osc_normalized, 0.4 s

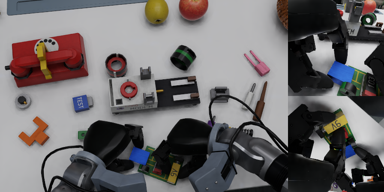R 153 -42 22, -47 22 -86, 41 91 1, 15, tips 5 73 125, 4 95 121, -41 42 60. L 196 39 16, -12 -40 -91, -82 56 -14, 30, tips 5 -65 119, 1 -109 126, -40 -49 61. Camera 54 30 776, 34 -3 -94, -8 -100 0

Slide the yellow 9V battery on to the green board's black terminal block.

[0.008, 0.000, 0.001, 0.000, 0.000, 0.000, 1.00, 0.000, 0.000, 0.000, 0.000, 0.000, 0.000, 0.000, 0.000, 0.000, 0.000, 0.000, 0.000, 0.000, 0.000, 0.000, 0.70, 0.000, 0.000, 0.000, 0.000, 0.000, 0.000, 0.000, 0.000, 0.000]
